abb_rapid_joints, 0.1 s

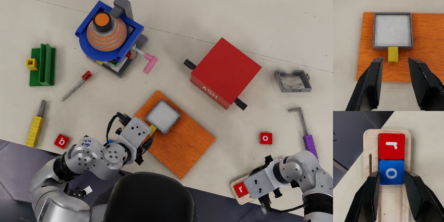R joints -34 -85 46 12 7 -42 73, 160 -240 21, -26 33 -91, 79 61 0, 29. L joints -22 32 -17 -45 -100 71 76, 216 53 64, 62 -34 -71, -48 -88 0, 31. Camera 85 -28 911, 23 5 -97, 21 -98 0
T_ROB_R: MoveAbsJ [-34.5,-84.5,45.8,12.0,7.4,-42.4,72.8], vmax, fine, tool0;
T_ROB_R: g_MoveTo 29.3;
T_ROB_L: MoveAbsJ [-22.3,31.9,-16.9,-44.7,-99.8,71.0,75.8], vmax, fine, tool0;
T_ROB_L: g_MoveTo 31.1;

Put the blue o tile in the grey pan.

T_ROB_R: MoveAbsJ [-34.6,-86.1,46.1,10.2,8.6,-40.5,73.7], vmax, fine, tool0;
T_ROB_R: g_MoveTo 17.2;
T_ROB_L: g_MoveTo 32.1;
